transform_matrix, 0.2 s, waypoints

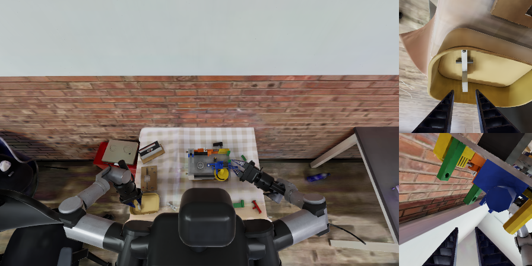R 369 -178 250, 54 84 7, -69 49 -53, 26. L 178 355 59, -36 -15 -92, 40 -92 0, 32. Camera 25 -4 1296, 45 0 -89, -1 -100 0
right matrix: 0.479 -0.690 0.543 0.369 -0.239 0.493 0.837 -0.178 -0.845 -0.530 0.071 0.250; gripper: 0.026
left matrix: 0.842 0.399 -0.364 0.178 0.368 -0.917 -0.154 0.355 -0.395 -0.004 -0.918 0.059; gripper: 0.032

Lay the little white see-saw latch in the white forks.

right matrix: 0.478 -0.690 0.544 0.369 -0.239 0.494 0.836 -0.178 -0.845 -0.530 0.071 0.250; gripper: 0.027
left matrix: 0.840 0.401 -0.365 0.175 0.369 -0.916 -0.156 0.353 -0.397 -0.003 -0.918 0.052
